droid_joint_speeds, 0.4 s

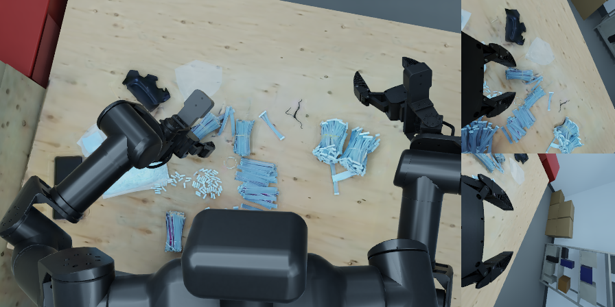R joints 10 -15 -16 -118 0 46 33, 482 -335 224, 79 22 -57, 27 -96 1, 105. L joints -24 35 -48 -108 49 73 10, 360 91 94, 22 -29 -93, -72 -69 5, 71. Camera 87 19 1496, 16 -1 -99, -4 -100 0

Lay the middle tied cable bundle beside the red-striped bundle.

[0.00, 0.00, 0.00, 0.00, 0.00, 0.00, 0.00, 0.00, -0.24, -0.05, -0.22, 0.15, -0.10, -0.04, -0.17, 0.31]
